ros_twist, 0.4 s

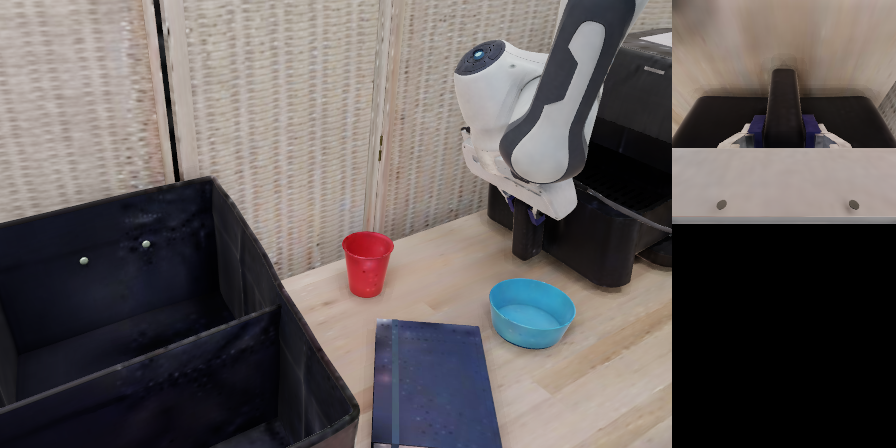R 459 -211 97, -2 -49 -87, 100 -5 0, 33. Camera -88 508 551, 73 -47 -50, -54 -84 2

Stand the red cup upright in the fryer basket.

twist: {linear: {x: 0.000, y: -0.001, z: 0.002}, angular: {x: 0.00, y: 0.00, z: -0.02}}
gripper: {position: 0.056}
